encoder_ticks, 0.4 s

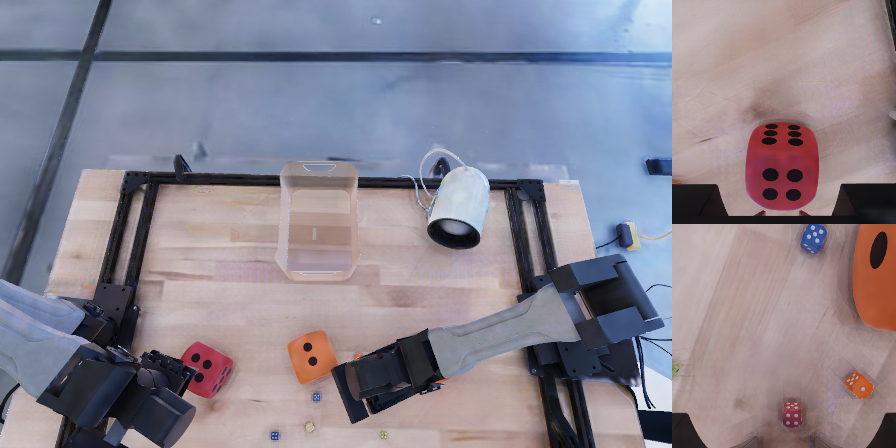R joints 7 115 69 -31 -2 -7, -87 -117 13, -9 21 -97, 93 37 -1, 45. L joints -24 79 59 -69 0 84, -77 254 134, 0 -1 -100, 43 90 -1, 28. Camera -144 5 884, 40 -2 -91, -2 -100 1
2122,3361,2832,1700,2024,1966,45,1776,2952,2722,1259,2048,3008,28

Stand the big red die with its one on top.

2117,3365,2848,1743,2018,1961,45,1776,2952,2722,1259,2048,3008,28
